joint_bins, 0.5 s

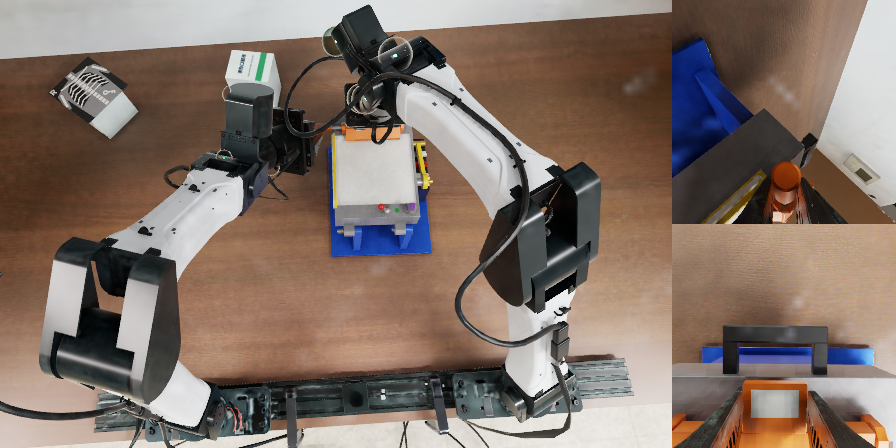R joints 26 124 112 -57 10 26, 470 -53 148, 39 -2 -92, -4 -100 0, 29. L joints -17 105 63 2 21 -102, 451 44 139, 57 -57 -59, 71 -2 71, 11. Camera 61 30 791, 31 -1 -95, -7 -100 -1

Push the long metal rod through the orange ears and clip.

128 128 128 128 129 128 0 123 130 130 128 126 124 0
